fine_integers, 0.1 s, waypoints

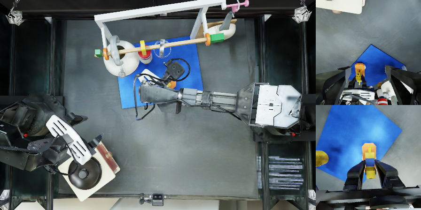R 115 -21 72, 23 -24 -94, -74 -67 -1, 26. L -25 198 214, 23 -25 -94, 72 69 -2, 61. Camera 3 -10 870, 6 1 -100, 0 -100 -1
11465,-2069,7232,27234,-12053,4662,2597,-2503,19798,21355,10988,25984,-2123,6142

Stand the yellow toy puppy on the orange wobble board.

11465,-2072,7232,27250,-11994,4584,5396,-2307,19748,21032,11090,25927,-1895,6280
